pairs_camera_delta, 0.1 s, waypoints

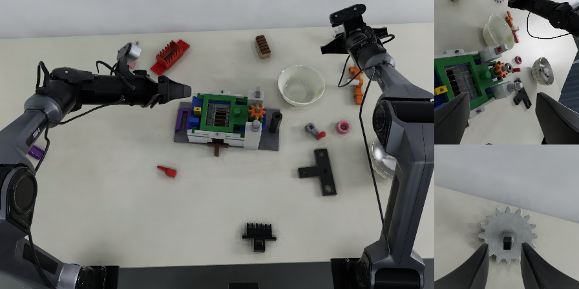R 368 -304 941, 16 -44 88, 93 -23 -28, 28. L -84 -113 719, 85 -5 52, 52 7 -85, 60. Camera 830, -2 -40 -92

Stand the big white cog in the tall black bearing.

R: position x=+4 y=-6 z=+13 rotation rx=-0.5 ry=+2.1 rz=+0.0 grip=-1 | L: position x=+0 y=+0 z=+0 rotation rx=+0.5 ry=+0.0 rz=+0.1 grip=-1
